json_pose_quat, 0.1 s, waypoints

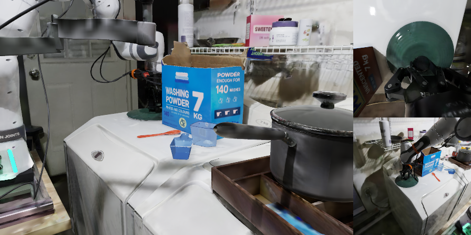R 610 145 32, -3 0 -100, -2 100 0, 55. Camera -10 -1000 307, 53 81 -24, 84 -55 0
{"arm": {"position": [0.610, 0.145, 0.032], "rotation": [0.015, 0.010, -1.000, -0.002], "gripper": 0.055}}

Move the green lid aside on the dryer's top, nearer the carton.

{"arm": {"position": [0.627, 0.148, 0.030], "rotation": [0.002, 0.010, -1.000, 0.003], "gripper": 0.015}}
